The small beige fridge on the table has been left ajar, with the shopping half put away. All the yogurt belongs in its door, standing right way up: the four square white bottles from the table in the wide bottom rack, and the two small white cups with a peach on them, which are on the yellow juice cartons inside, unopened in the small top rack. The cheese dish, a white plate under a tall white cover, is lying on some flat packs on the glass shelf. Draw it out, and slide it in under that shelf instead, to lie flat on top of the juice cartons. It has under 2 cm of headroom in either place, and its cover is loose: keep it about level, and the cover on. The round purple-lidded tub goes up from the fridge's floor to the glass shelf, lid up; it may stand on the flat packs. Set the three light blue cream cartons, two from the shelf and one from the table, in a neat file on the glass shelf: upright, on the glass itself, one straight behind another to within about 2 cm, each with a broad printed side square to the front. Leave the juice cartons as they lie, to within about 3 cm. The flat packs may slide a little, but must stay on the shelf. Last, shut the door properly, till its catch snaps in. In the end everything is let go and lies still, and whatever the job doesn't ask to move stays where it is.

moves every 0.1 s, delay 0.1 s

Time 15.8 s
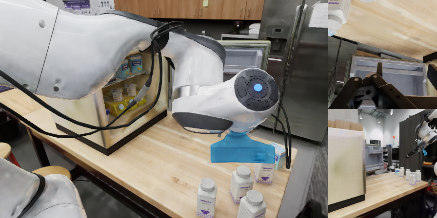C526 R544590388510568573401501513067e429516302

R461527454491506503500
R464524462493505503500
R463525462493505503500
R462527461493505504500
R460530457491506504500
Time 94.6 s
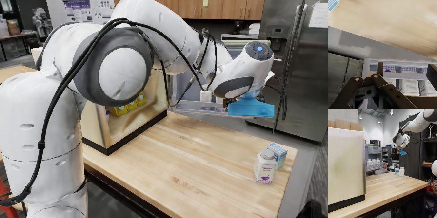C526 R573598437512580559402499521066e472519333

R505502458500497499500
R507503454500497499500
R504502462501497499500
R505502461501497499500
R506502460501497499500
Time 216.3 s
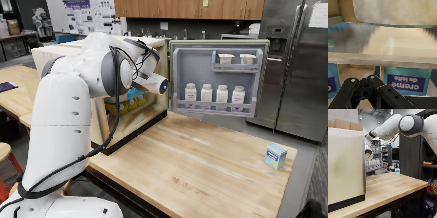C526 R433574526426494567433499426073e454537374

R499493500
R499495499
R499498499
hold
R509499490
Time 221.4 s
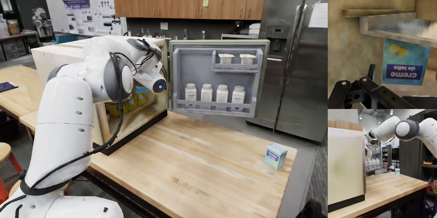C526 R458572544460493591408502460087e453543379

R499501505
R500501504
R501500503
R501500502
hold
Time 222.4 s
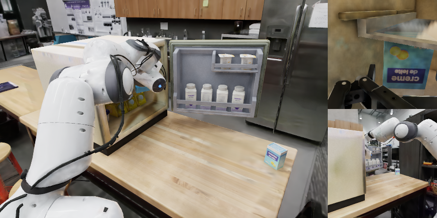C526 R457572546459493591409500459087e453545380

hold
hold
hold
hold
hold
R499500500500500500460
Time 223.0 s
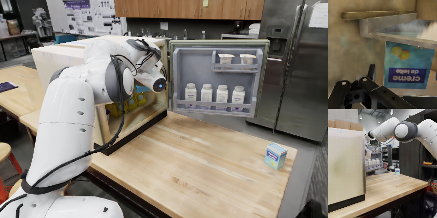C526 R458572546459493591409500459087e453545380

R499500500500500500460
R499500500500500500460
R499500500500500500460
R499500500500500500460
R499500500500500500460
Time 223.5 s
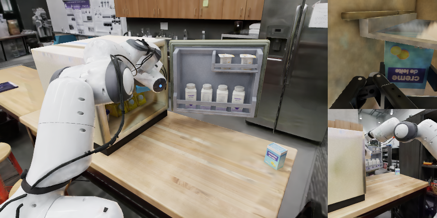C526 R458572546459493591409500459060e453545380

R499500500500500500460
R499500500500500500460
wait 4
R502496492
R506492485
R511492471
R517492457
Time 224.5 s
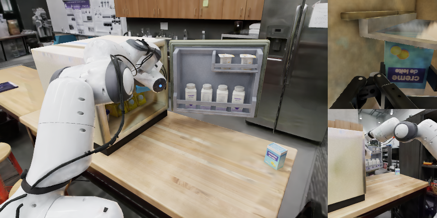C526 R458572546459494591409500459060e453544380

R515492458
R507492452501494500490
R498492449502489499490
R489493450502484500490
R485493453502482501490
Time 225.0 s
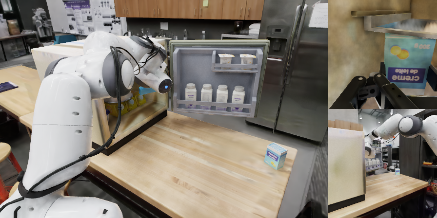C526 R462572536455495589411500455060e455538374

R482493457501482502490
R480493459501481502490
R479493461500481502490
R480493462500481502490
R482493464500482502490
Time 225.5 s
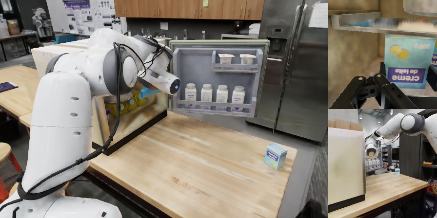C526 R455572526436495577423501436060e458535371

R484493466500484502490
R487493470501486502490
R489493478501490502490
R490494484501493502490
R491494489501494502490
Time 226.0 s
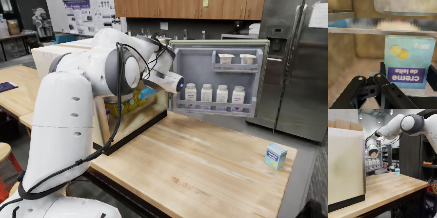C526 R449572519425495566434500425060e459535370

R490494491501495502490
R489494493501495502490
R488495495501495502490
R490495495501496502490
R493495496501496502490
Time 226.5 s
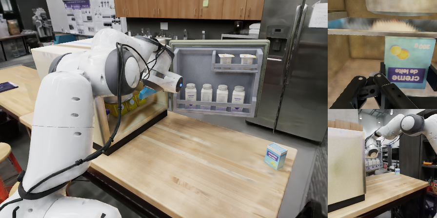C526 R446572517422495562437500422060e459535370

R496495496501497502490
R497495496501497502490
R498495496501497502490
R498495496501497502490
R499495497
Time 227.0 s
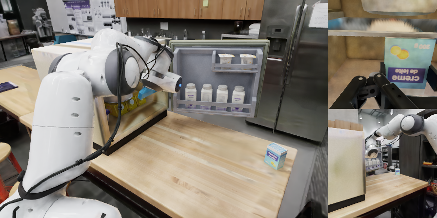C526 R445572517421494561439500421060e459535370

R501495498
R502495499
R502496500
R501497501
hold
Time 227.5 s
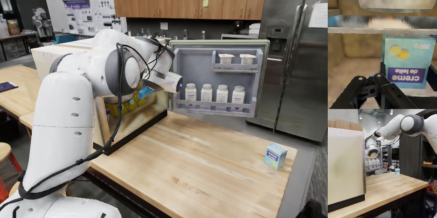C526 R445571516420493560440500420060e459535371

hold
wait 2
R495501505
R491502509499500499490
R487502513
R485502515
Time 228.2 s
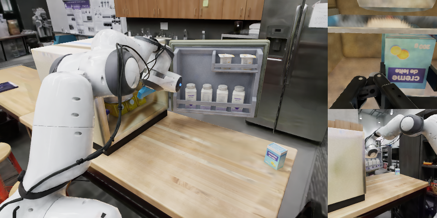C526 R444571517420493559441500419060e459536371

R485502517
R486502518
R490501516
R492501515
R493501514500503500490
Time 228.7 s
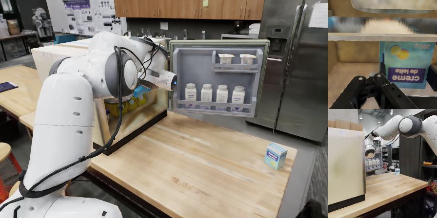C526 R437571520418494557442500418060e457538374

R494500513500503500490
R494500513500503501490
R494501513500503501490
R494502513500503501490
R495503512500504501490
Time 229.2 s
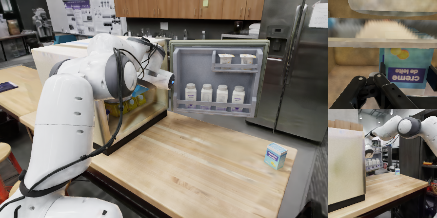C526 R434572522418495557443500418060e456539375

R497502511500504501490
R499502509500504501490
R500502508500504501490
R501502508500504501490
R501502508500504501490
R501502507500504501490
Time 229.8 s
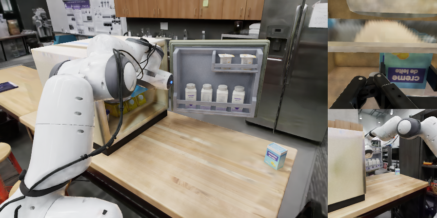C526 R433572524418495557442500418060e456540376

R501501506
R501502504
R502502502
R502502501
R502502500
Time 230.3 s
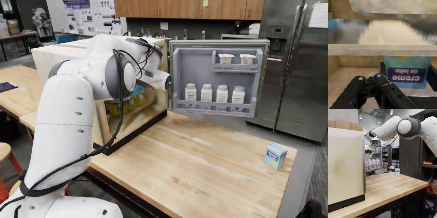C526 R433572525420494560440499420060e455540376

R502502500
R502502500501500499514
R502502499500500500513
R502501499500500500513
R501501499500499500508
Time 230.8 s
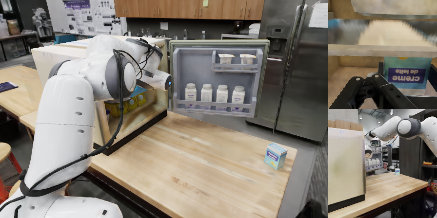C526 R433573526420494560440500420069e456540376

hold
R498497498
R498497498
R498498498
R499499498
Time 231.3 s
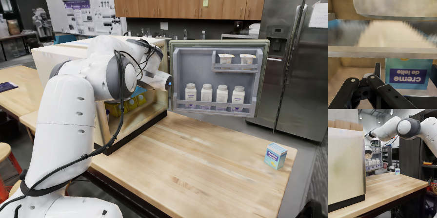C526 R434573526420494560440500420073e456540376

R499500498
R499500497
R509500490
R520500483
R531501474
R538502467
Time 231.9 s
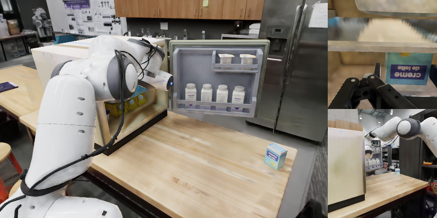C526 R436572525420493560440500420073e457540376

R529502469
R527501465
R525501462
R518502466
R513511461496501495500
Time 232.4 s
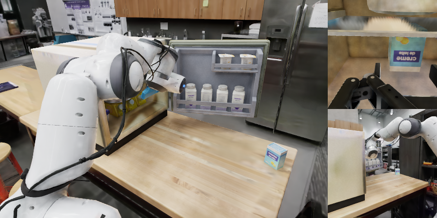C526 R449572518420492559441500420073e461538373

R507520457494501492500
R503524454493500491500
R500528452492501491500
R498531451492501490500
R496534450491502489500
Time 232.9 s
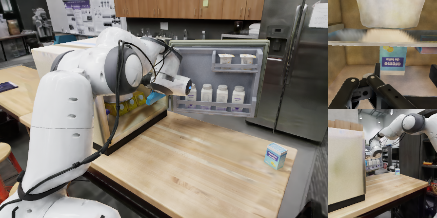C526 R453580507419502558442500419073e461533367

R493537452491502488500
R490538453491501487500
R488538454491501487500
R486539457491499486500
R484540459491498486500
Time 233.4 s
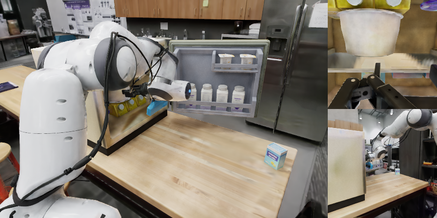C526 R451593494419518556443499418073e459527360

R482540461492498486500
R480541465492497486500
R479542467492496486500
R479542468492495486500
R475539477494495488500
